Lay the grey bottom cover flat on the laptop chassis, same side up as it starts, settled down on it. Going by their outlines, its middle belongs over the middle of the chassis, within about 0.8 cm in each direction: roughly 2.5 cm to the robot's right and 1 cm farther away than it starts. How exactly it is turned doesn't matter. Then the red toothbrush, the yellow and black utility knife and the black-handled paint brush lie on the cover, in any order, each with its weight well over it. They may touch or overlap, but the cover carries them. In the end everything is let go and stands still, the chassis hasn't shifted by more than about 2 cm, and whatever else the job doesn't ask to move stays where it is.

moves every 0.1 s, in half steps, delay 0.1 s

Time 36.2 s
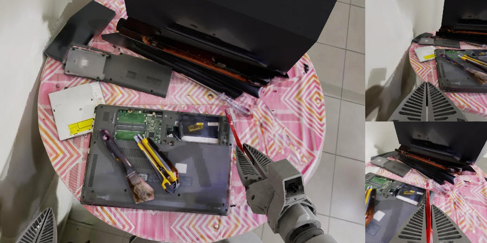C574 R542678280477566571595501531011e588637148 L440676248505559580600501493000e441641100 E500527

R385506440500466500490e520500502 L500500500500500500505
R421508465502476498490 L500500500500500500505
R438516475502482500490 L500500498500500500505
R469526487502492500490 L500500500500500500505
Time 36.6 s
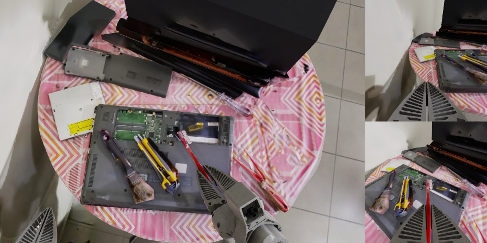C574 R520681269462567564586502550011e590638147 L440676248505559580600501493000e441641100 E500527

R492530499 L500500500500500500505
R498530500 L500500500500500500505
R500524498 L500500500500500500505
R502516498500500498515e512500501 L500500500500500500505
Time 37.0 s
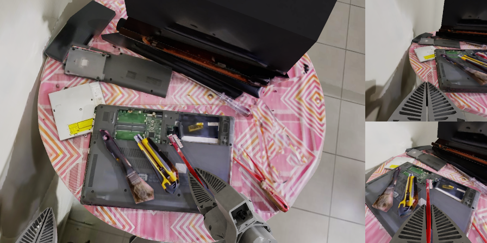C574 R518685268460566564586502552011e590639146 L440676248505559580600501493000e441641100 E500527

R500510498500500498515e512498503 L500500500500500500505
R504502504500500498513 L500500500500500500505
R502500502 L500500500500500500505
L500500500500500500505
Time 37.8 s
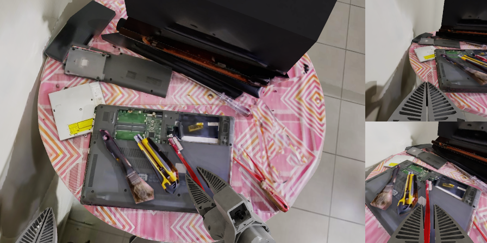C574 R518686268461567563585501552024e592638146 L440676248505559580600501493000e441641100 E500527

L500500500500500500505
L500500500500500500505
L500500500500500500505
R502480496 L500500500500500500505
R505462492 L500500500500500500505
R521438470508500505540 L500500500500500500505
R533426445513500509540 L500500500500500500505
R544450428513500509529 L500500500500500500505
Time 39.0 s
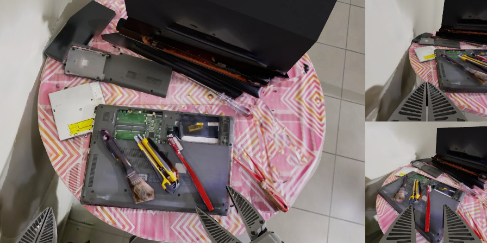C574 R527669252456555571585501552069e607646131 L440676248505559580600501493000e441641100 E500527

R506498495 L500500500500500500505
R504496502 L500500500500500500505
R504494502 L500500500500500500505
R504494502 L500500500500500500505
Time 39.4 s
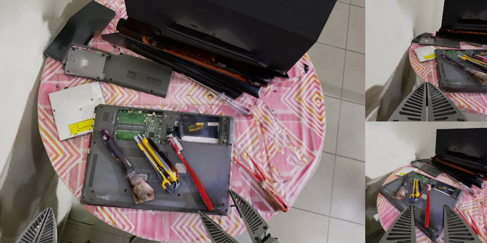C574 R528669250456555571585501552069e608647129 L440676248505559580600501493000e441641100 E500527

R502496502 L500500500500500500505
L500500500500500500505
L500500500500500500505
L500500500500500500505
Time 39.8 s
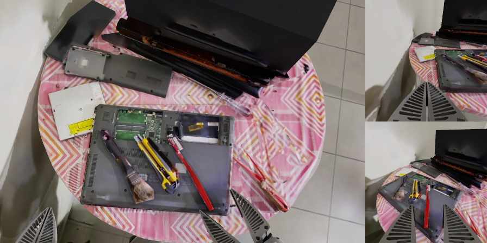C574 R528669251456554572586501552069e608647129 L440676248505559580600501493000e441641100 E500527

L500500500500500500505
L500500500500500500505
L500500500500500500505
L500500500500500500505
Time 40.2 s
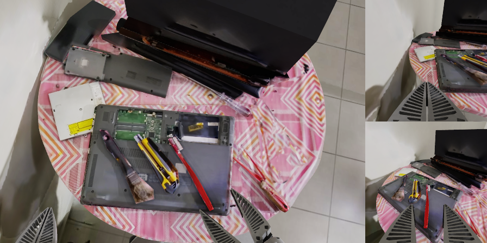C574 R528669251456554572586501552069e608647129 L440676248505559580600501493000e441641100 E500527

L500500500500500500505
L500500500500500500505
L500500500500500500505
L500500500500500500505
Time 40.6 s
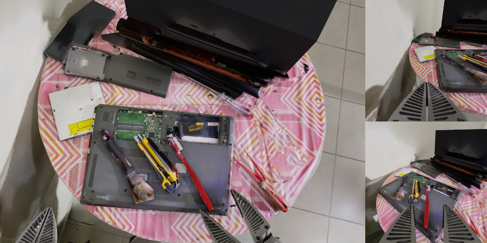C574 R528669251456554572586501552069e608647129 L440676248505559580600501493000e441641100 E500527

L500500500500500500505
done
